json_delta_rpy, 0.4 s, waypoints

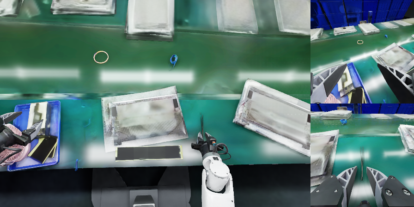R 346 -297 13, 80 -5 -59, -7 -100 0, 24. L 352 404 281, 74 -30 -60, -38 -93 0, 80. Camera 150 3 933, 37 -6 -93, -2 -100 6

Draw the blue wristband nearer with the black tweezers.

{"right": {"position": {"x": 0.4, "y": 0.4, "z": -5.6}, "rotation": {"roll": 0.4, "pitch": 0.2, "yaw": 0.6}, "grip": 0.30}}
